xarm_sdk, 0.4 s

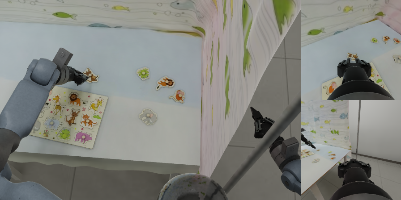R 518 -253 118, 86 40 -31, 42 -91 -1, 0. L 638 377 45, 44 -25 -86, -50 -87 0, 27. Camera -64 61 1425, 41 3 -91, 8 -100 0
right.set_servo_cartesian([518.2, -253.2, 117.5, -177.9, -72.0, 22.7])
right.set_gripper_position(0)
left.set_servo_cartesian([638.1, 377.0, 44.6, 179.9, -30.3, -29.8])
left.set_gripper_position(221)

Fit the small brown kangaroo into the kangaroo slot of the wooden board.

right.set_servo_cartesian([518.2, -253.2, 117.5, -177.8, -71.9, 22.6])
left.set_servo_cartesian([640.0, 377.4, 41.3, 180.0, -30.1, -29.7])
